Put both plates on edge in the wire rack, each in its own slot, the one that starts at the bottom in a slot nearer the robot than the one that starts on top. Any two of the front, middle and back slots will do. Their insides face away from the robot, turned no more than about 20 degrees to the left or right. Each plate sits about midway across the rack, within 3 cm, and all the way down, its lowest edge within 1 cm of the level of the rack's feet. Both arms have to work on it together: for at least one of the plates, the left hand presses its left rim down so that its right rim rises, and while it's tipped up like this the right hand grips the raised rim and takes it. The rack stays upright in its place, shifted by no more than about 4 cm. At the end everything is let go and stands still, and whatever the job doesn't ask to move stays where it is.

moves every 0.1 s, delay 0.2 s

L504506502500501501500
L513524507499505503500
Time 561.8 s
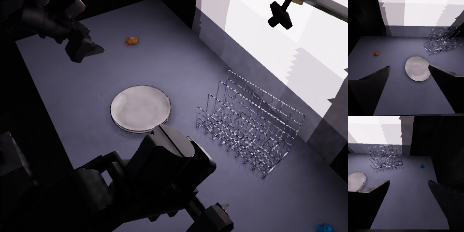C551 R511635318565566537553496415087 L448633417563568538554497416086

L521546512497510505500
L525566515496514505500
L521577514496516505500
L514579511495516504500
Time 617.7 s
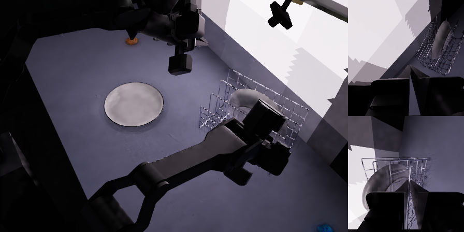C551 R551676372541575551452566442002 L516636416576558531495552415000

R496500498500502501498
R496501497
R496501498500502500498
R497501497
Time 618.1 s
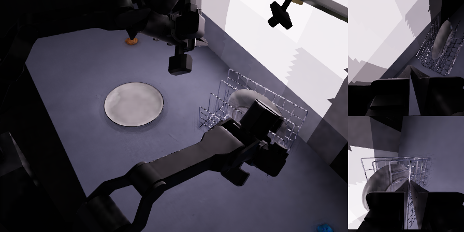C551 R550676371542575550450566443002 L516636416576558531495552415000

R496501497500502500498
R495501498
R496501498499502500498
R496501498
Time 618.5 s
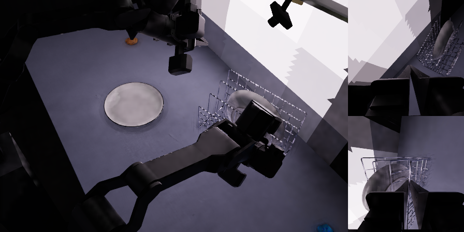C551 R548676370543575550449566444002 L516636416576558531495552415000

R496501497500502500498
R497501498
R499502499
hold
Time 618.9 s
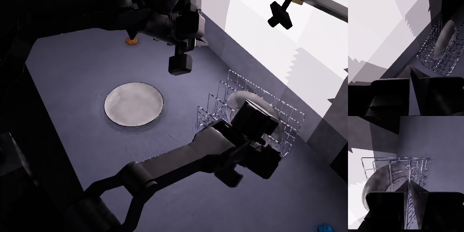C551 R547676369545575548448566446002 L516636416576558531495552415000

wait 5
R499501500500500501518
R498501500500500501518
R500499500500500500516
hold
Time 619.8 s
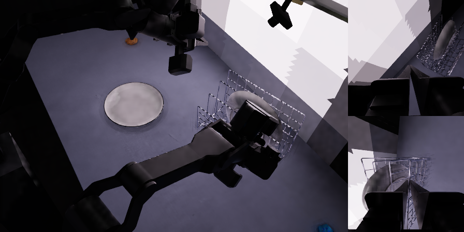C551 R547676369545575548447566446014 L516637416576558531495552415000

R501498501
hold
R500497501
R498494498
R495490495
R493487493500500499513
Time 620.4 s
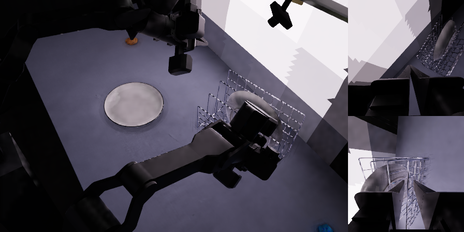C551 R547677369544576548447565445019 L516637416576558531495552415000

R492486492501500499513
R491485491501500499505
R490483489
R494489493
